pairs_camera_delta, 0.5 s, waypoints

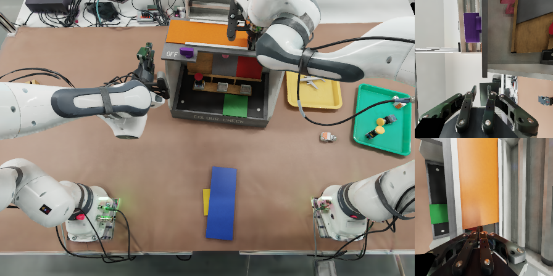R 161 -367 852, 3 -8 100, 11 -99 -8, 0. L -211 -325 848, 12 -93 34, 1 35 94, 30. Camera 1042, -1 -35 -94

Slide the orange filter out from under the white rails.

R: position x=-95 y=-21 z=+3 rotation rx=-0.5 ry=-10.3 rz=-0.6 grip=+1 | L: position x=-1 y=+1 z=+0 rotation rx=+0.0 ry=-0.1 rz=+0.0 grip=-1
